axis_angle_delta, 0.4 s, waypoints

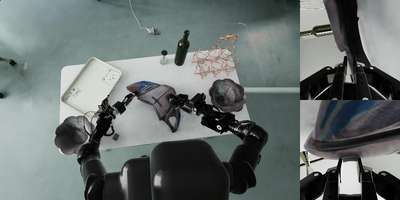R 431 -92 97, 62 69 -38, -60 73 33, 27. L 478 121 76, 68 -71 -19, -3 23 -97, 14. Camera 74 49 1166, 31 -1 -95, -8 -100 -1

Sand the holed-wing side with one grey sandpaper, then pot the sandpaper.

right position: -1.0 1.4 0.6; rotation: -0.47 -0.46 0.75 4.5; gripper: 0.0
left position: -0.6 -0.1 -1.0; rotation: 0.87 0.39 -0.31 1.7; gripper: 0.0
